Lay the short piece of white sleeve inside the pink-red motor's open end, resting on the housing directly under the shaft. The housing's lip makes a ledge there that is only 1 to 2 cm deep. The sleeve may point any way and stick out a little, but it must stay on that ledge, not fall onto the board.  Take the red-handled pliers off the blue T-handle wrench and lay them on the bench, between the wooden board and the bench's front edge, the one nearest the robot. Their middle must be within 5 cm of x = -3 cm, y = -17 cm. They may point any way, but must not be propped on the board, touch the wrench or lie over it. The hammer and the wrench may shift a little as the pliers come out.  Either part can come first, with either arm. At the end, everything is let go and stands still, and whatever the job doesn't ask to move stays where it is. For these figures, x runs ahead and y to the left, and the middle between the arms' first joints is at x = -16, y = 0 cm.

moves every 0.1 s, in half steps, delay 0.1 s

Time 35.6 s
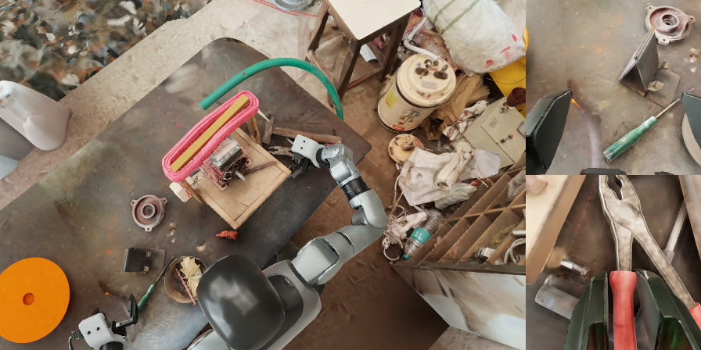C575 R524750326443579523537500593019e563704273 L408720225473559576593497536082e448719178

hold
hold
R501488498
R501476498
R504472498502504501490
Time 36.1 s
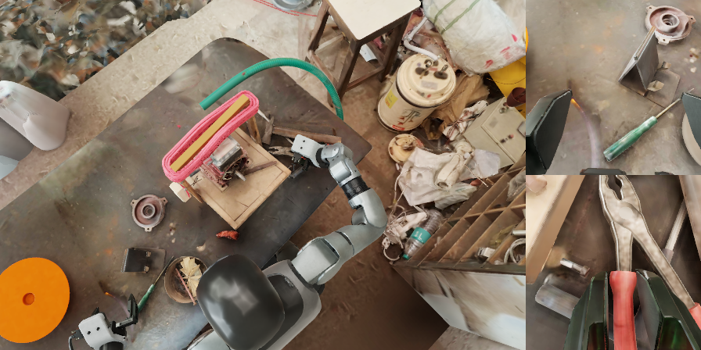C575 R525750326445580522537500593019e564704273 L408720225473559576593497536082e448719178

R502468501505508504490
R509454495509506508490
R517442488511504512490
R525424479516494518490
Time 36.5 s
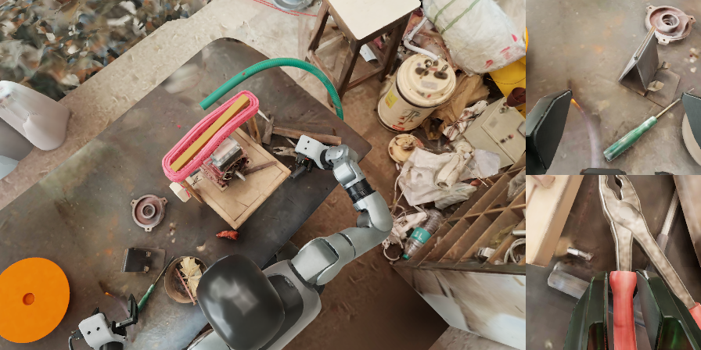C575 R528746323446581524542501591019e566702270 L408720225473559576593497536082e448719178

R526410472519488524490
R513428485519488518490
R497454500515492513490
R489476507511494506490
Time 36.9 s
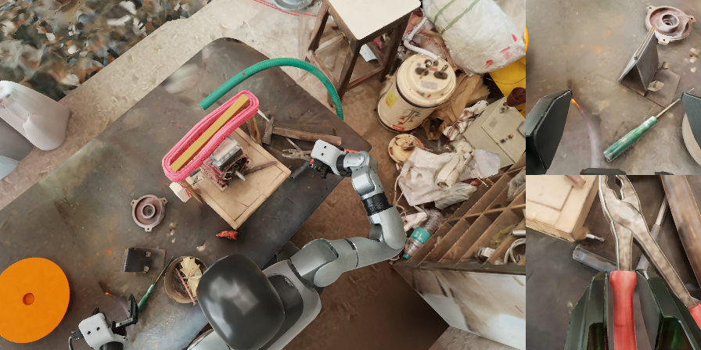C575 R533737319439574527539499592019e571699262 L408720225473559576593497536082e448719178

R495488503505498504490
R495490503
R495490503
R495490503
R495490503
R495490503
R496490505
